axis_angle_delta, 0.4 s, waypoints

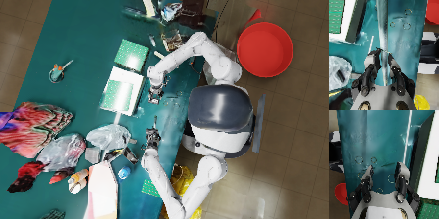R 361 -96 135, -3 53 -84, 99 -7 -8, 63. L 327 135 162, 6 -74 -67, -100 -8 0, 17. Camera 263 71 1505, 2 -7 -100, -99 -17 0

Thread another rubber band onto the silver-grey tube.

right position: 1.3 -4.6 -4.4; rotation: -0.99 -0.12 -0.02 11.4; gripper: 6.3
left position: 0.0 0.0 0.0; gripper: 0.0
